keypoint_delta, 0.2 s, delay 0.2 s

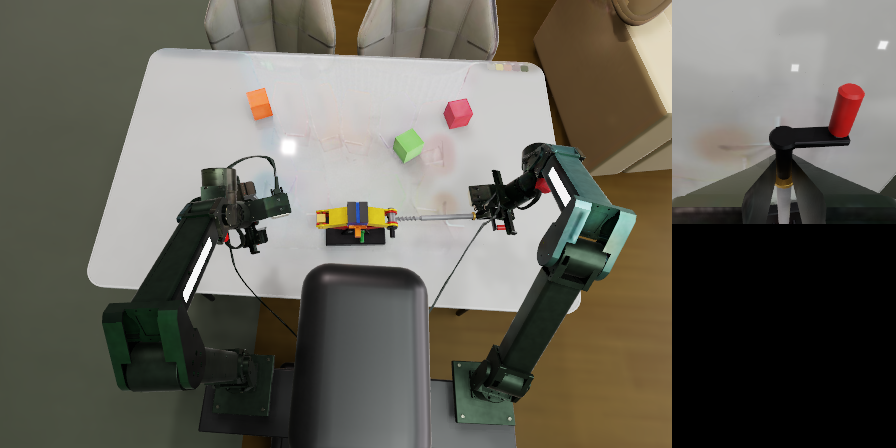R 365 876 339, -39 92 -11, 1 -11 -99, 12. L -189 797 312, 20 91 37, -24 -32 92, 63. Camera 949, -1 94 34, 100 1 0

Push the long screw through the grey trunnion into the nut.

R517503500505500487504502510 L500500500499499504502502496
